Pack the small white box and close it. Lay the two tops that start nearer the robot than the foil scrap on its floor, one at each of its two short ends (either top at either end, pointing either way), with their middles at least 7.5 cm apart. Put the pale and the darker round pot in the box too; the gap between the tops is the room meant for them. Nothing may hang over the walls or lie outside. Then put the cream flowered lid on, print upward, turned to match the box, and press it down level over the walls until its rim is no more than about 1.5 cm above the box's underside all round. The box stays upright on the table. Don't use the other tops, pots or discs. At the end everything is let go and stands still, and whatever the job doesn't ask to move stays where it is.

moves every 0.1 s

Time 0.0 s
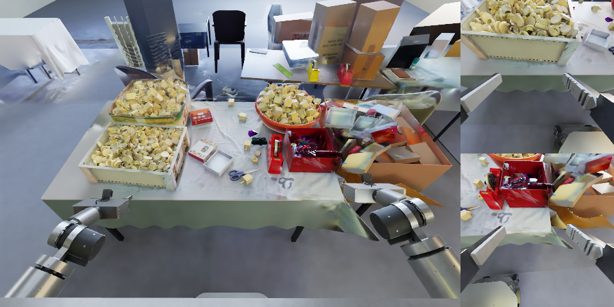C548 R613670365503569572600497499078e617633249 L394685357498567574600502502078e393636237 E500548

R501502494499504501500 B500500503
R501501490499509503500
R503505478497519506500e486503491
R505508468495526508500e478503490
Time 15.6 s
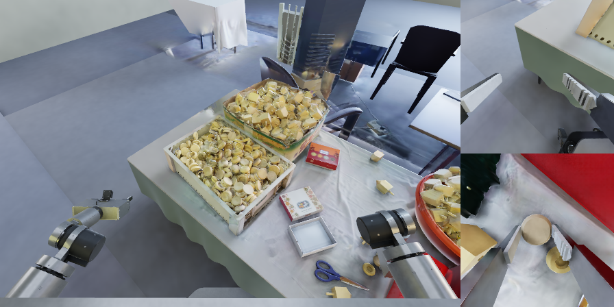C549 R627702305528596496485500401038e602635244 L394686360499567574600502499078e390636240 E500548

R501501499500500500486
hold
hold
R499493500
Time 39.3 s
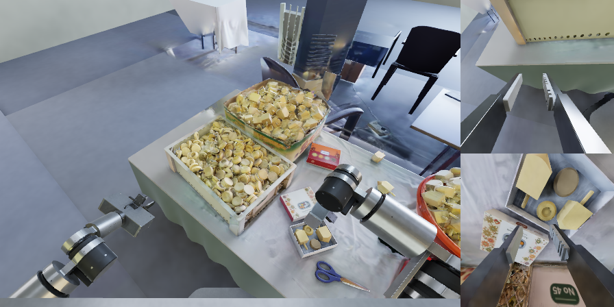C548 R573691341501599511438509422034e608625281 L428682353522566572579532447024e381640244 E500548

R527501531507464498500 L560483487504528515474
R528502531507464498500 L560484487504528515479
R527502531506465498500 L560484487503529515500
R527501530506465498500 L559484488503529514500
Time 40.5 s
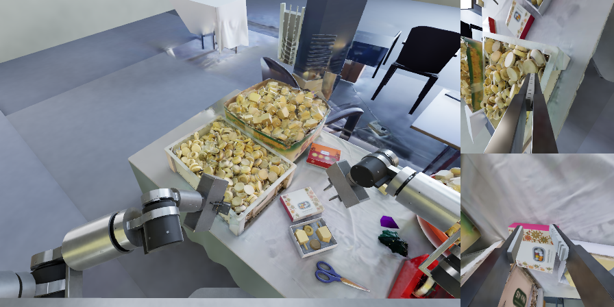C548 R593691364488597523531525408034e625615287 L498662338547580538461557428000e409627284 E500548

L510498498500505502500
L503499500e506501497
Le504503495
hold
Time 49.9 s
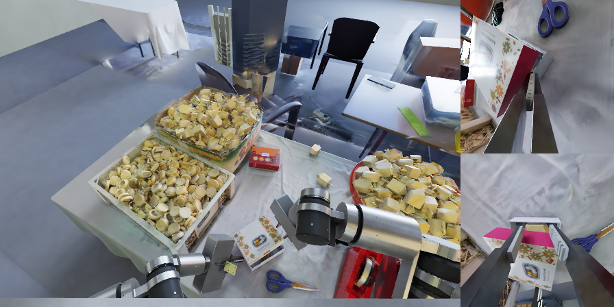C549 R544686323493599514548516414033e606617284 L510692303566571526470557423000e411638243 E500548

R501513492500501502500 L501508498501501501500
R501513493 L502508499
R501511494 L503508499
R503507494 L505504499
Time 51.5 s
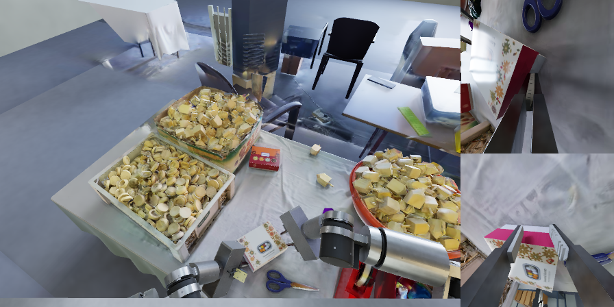C549 R548696321479595521545528415033e619623273 L514698301555578530461556427000e422636239 E500548

R499503495
R498502495
R498502495
R499503495
R499503495
R498502495
R498502495
R498503495
R498502495
R498502494
R499502495
R499502495
R498503495
R497506496 L499502501
R495508496 L497505501
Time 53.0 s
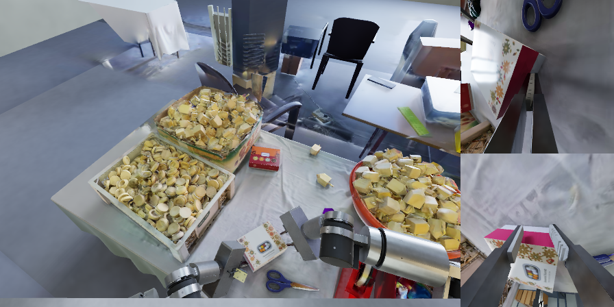C549 R548697321478595521544528415033e619624273 L513699301555578530461556427000e422636239 E500548

R494509496 L497507501
R494509496 L497507501
R498506496 L497504500
R500503496 L497501499
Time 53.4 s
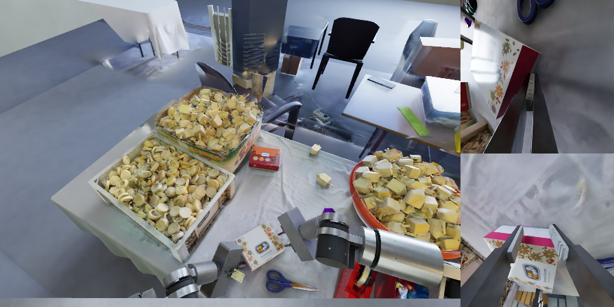C549 R547699322478595521544528415033e618624273 L512701302555578531461557427000e420636239 E500548

R503502497 L495500498
R506502499 L493500497e491503500
R504503498 L496500497
R501503497 L498501499
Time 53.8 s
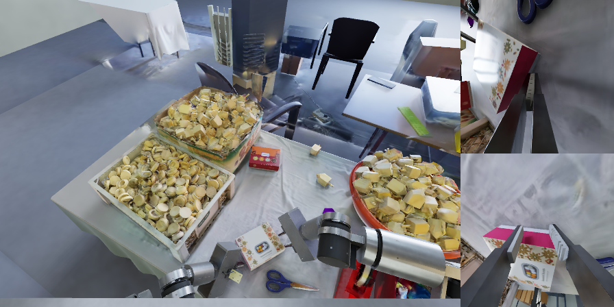C549 R547699321477595520544528415033e619624273 L511700301555577531461557428000e418637239 E500548

R500502496
R500502495
R500503495
R499503496
R500502498
hold
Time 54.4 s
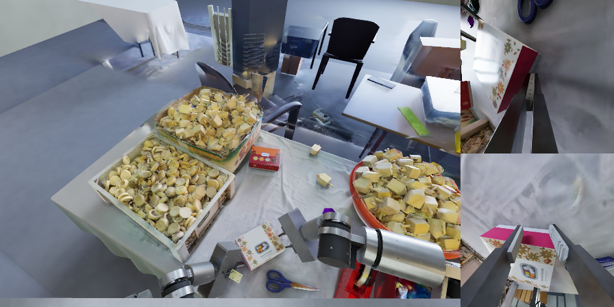C549 R547699321477595519545528415033e619624273 L511700301556577531461557428000e418637239 E500548

hold
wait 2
R501494500 L500494499
R501487500 L499487499
R503478502500500500509 L497478498500501500518
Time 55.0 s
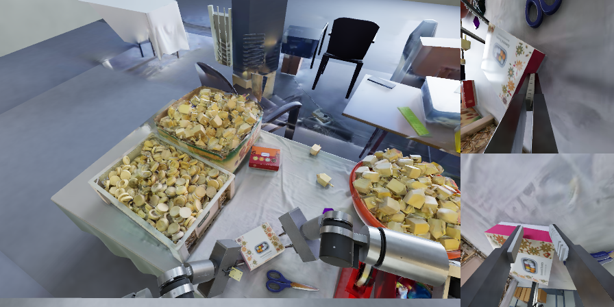C549 R547695320477595519545527415036e620623274 L510695302556577532462558428005e418637239 E500548

R506472503500500500508 L495472497500501500518
R508470504500500500521 L493471496499500500540
R508470505500500500519 L492471495499500501535
R507477504500500500514 L493477496500500501533
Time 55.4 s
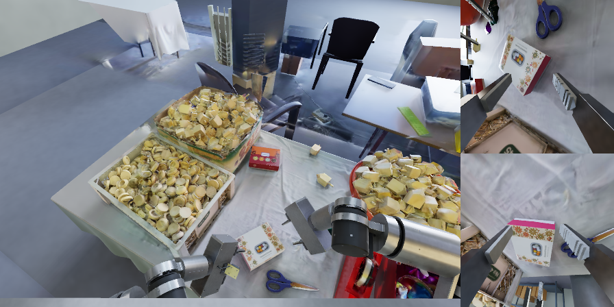C549 R550683322477595519545527415064e623620277 L508683300556577531461557427059e417637238 E500548

R505484503500500500509e501499502 L495484497500500500517e503500491
R503492501e498502499 L498493499e503500493
R500498500
hold
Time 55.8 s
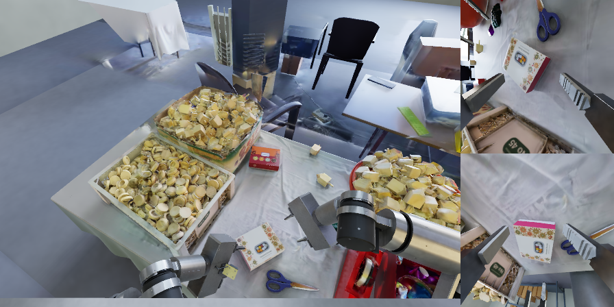C549 R552680323477595519545528415069e623620277 L507680299556577530461557427070e417637236 E500548

hold
hold
hold
hold
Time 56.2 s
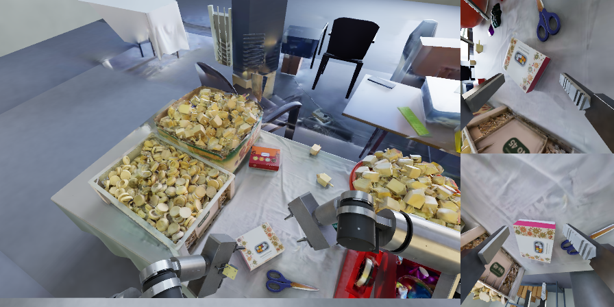C549 R552680323477595519545528415069e623620277 L507680299556577530461557427070e417637236 E500548

hold
hold
hold
hold
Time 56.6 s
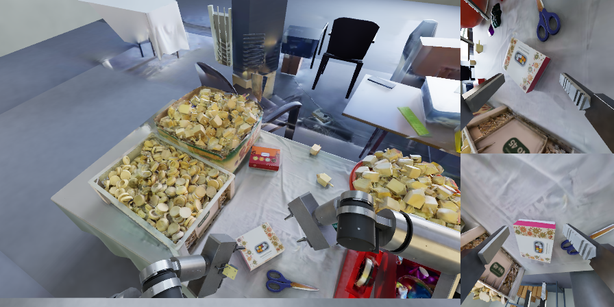C549 R552680323477595519545528415069e623620277 L507680299556577530461557427070e417637236 E500548

hold
hold
hold
hold
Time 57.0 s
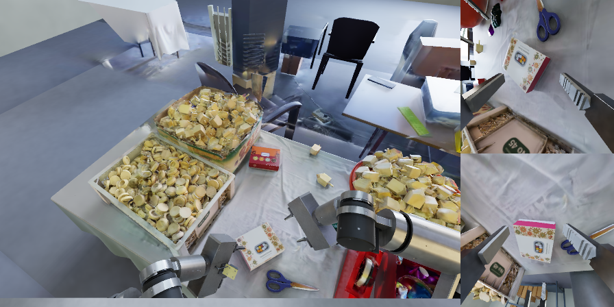C549 R552680323477595519545528415069e623620277 L507680299556577530461557427070e417637236 E500548

done
